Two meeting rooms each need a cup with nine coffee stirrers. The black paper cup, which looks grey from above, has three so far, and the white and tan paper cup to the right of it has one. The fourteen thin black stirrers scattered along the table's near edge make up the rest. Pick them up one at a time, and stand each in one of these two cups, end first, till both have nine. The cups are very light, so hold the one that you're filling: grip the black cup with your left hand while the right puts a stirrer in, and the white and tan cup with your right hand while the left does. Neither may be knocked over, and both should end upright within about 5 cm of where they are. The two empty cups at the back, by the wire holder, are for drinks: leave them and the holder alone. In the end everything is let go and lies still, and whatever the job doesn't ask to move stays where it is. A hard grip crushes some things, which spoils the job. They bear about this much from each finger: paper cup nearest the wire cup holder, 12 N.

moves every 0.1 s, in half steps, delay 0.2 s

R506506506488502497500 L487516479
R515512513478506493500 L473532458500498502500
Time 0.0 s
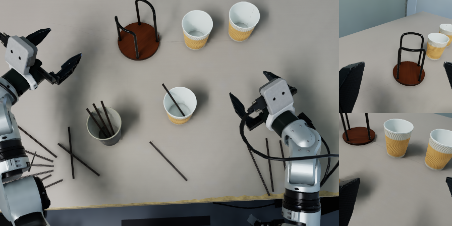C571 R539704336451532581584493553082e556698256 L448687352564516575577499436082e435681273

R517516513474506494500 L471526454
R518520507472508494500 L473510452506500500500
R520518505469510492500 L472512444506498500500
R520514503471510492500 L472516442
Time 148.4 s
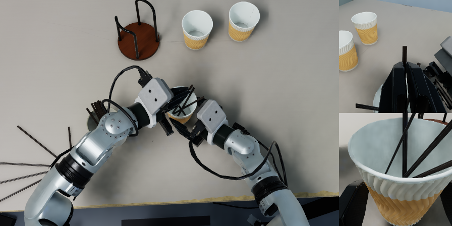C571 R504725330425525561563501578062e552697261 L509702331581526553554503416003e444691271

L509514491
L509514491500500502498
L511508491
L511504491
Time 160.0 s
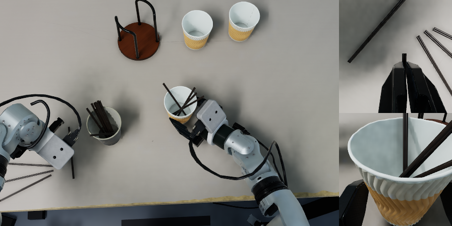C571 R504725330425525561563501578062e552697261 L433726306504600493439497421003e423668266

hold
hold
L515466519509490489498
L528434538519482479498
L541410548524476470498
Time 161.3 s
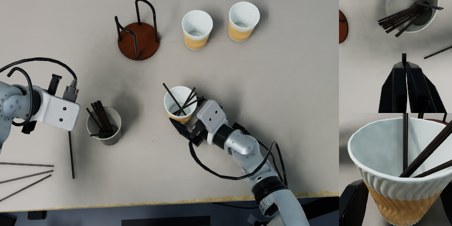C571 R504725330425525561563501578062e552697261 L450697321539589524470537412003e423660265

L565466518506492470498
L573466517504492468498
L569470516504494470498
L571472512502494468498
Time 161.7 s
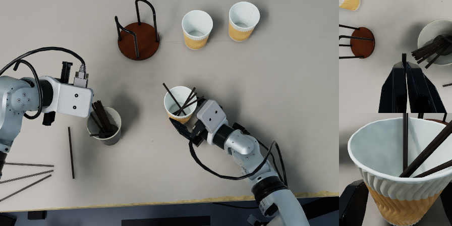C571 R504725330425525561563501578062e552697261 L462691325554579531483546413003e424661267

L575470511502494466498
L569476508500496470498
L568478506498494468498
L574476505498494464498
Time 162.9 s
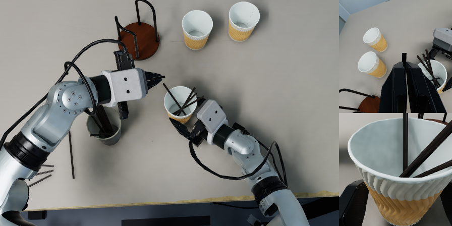C571 R504725330425525561563501578062e552697261 L497680329584540536519541411003e432668274

L560486490486494467499
L569504486480492461498
L560522490476490463499
L530548500476486475499
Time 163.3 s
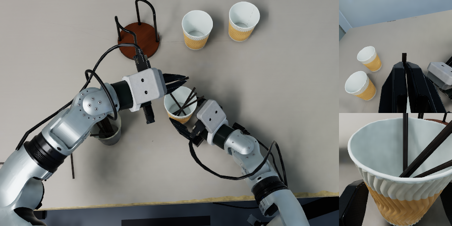C571 R504725330425525561563501578062e552697261 L508679327589526537529530409003e437674276

L506562508481482485499
L491564515484480493499
L498546506490488497499
L500538502494492500499
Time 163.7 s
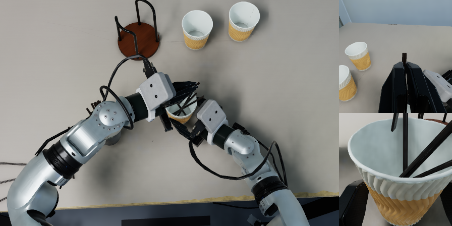C571 R504725330425525561563501578062e552697261 L512688328588520543542512410003e440682275

L500538498494494500499
L500540496494494500499
L502532496496496500499
L504524496498498502499
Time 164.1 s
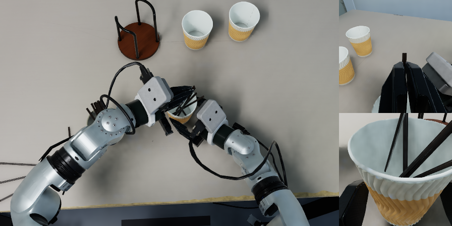C571 R504725330425525561563501578062e552697261 L511696329585522548548505412003e440685273

L506520496498498502499
L506518496
L506518494498498500499
L506516494
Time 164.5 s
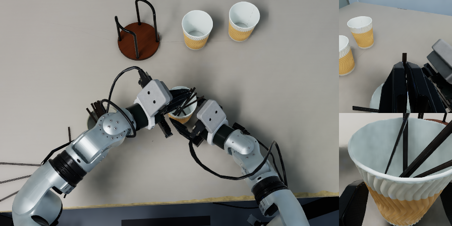C571 R504725330425525561563501578062e552697261 L510700329583524550551504414003e441687272

L506516494498500500498
L508510494
L508506494
L509502491
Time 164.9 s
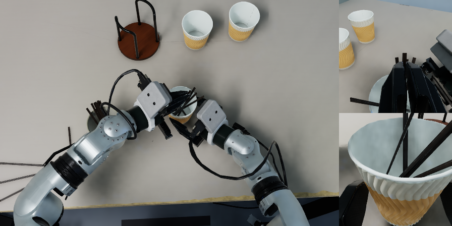C571 R504725330425525561563501578062e552697261 L509703330582526552553502415003e441688272

L509500491
L509500491
L508498494
L506500496
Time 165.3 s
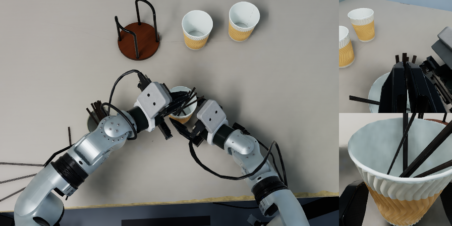C571 R504725330425525561563501578062e552697261 L509704330582526552553502415003e441688272

L504500496
hold
hold
hold
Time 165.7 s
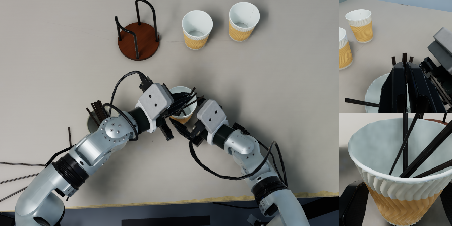C571 R504725330425525561563501578062e552697261 L510704329582525551552502415003e441689272

hold
L498500502500498500531
L498500502500500500531
L500500502500500500521
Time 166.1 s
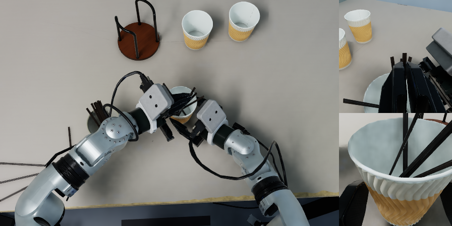C571 R504725330425525561563501578062e552697261 L510704329582525551552502415007e441689272

hold
hold
hold
hold
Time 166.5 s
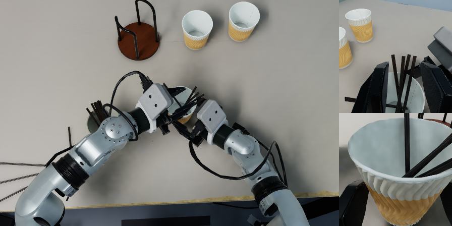C571 R504725330425525561563501578062e552697261 L510704329582526551552502415032e441688272

L466476508505508512500
L433454516510514525500
L411456514508516532500
L418468503504514526500
L424478499502512524500
L424482495502510524500
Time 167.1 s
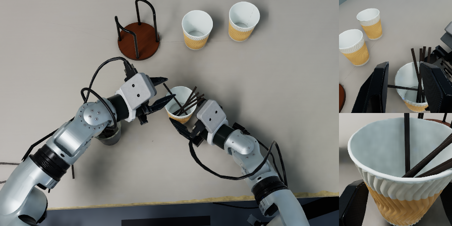C571 R504725330425525561563501578062e552697261 L498698331581535546544514412032e435680272

L417486493502508526500
L413492491500506528500
L417492487498508528500
L417494485498506526500
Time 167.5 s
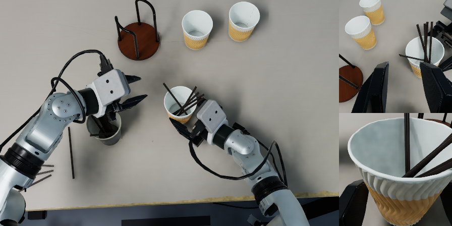C571 R504725330425525561563501578062e552697261 L485695330578547541536520409032e428673270

L415496483498504526500
L415500479496504528500
L416504477496504528500
L418506477496504528500
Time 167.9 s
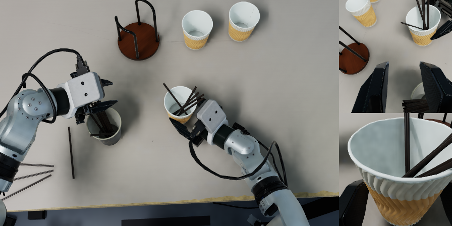C571 R504725330425525561563501578062e552697261 L470694327572560536527524407032e424667266

L420514475494502528500
L420524471490502531500
L430524472490502527500
L434536470488502527500
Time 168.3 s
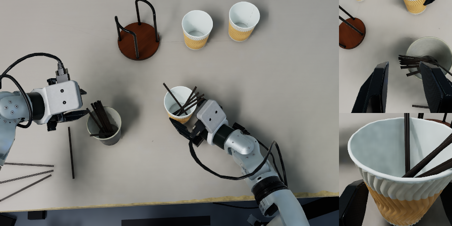C571 R504725330425525561563501578062e552697261 L457696322562572531519525405032e420663262

L436546468486504527500
L442546470488502525500
L446552467486504525500
L448558465484504525500
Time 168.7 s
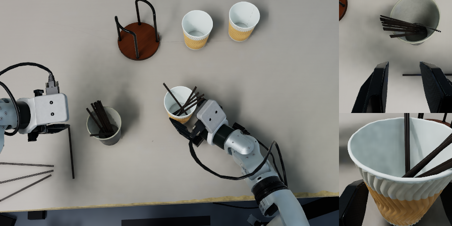C571 R504725330425525561563500578062e552697261 L448702316550583524511521403032e419662259

L452556465483504523500
L450558463483504523500
L452558463483504523500
L454556465485504523500
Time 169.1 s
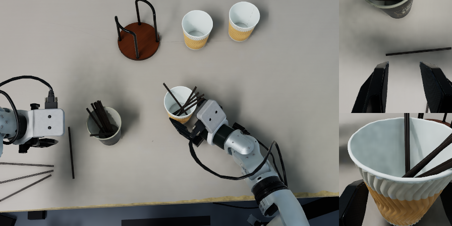C571 R504725330425525561563500578062e552697261 L441711310539591514504513401032e418663258

L466538476491502517500
L471530478491502513500
L473528480493500510500
L473528478491500511500
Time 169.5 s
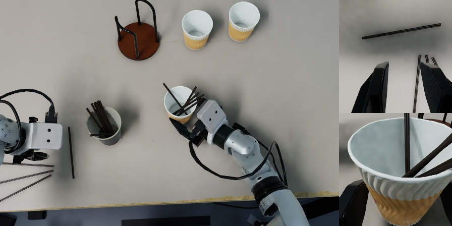C571 R504725330425525561563500578062e552697261 L435719305529596505498506400032e418664257

L475526482493500510500
L477520485495500508500
L479518487495498508500
L481516487494498506500
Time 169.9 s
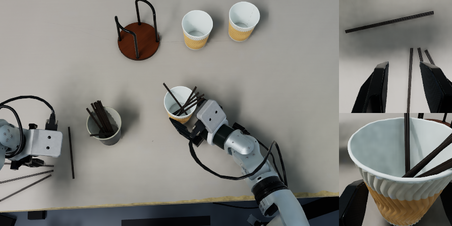C571 R504725330425525561563500578062e552697261 L432723302524597501495502400032e418665257

L483516487494498506500
L483516487494498506500
L483514491496498506500
L486510493
